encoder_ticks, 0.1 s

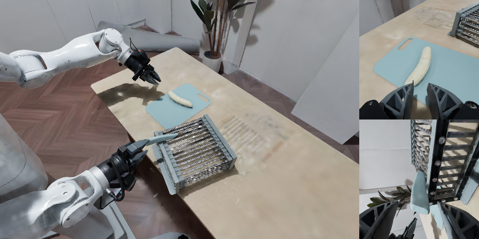R joints -143 -101 85 -129 81 14 1, 324 -106 125, 96 19 -21, -22 4 -97, 54. L joints 60 -57 -72 -70 -4 24 -61, 561 179 95, 44 -66 -61, -83 -56 0, 17. Camera 216 -444 679, 38 50 -78, 79 -61 0
421,904,3020,585,2971,2211,2062,54,2733,1394,1229,1253,2001,2316,1359,17

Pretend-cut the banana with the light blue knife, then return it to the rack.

467,914,3015,608,2975,2200,2044,49,2733,1394,1229,1253,2001,2316,1359,16
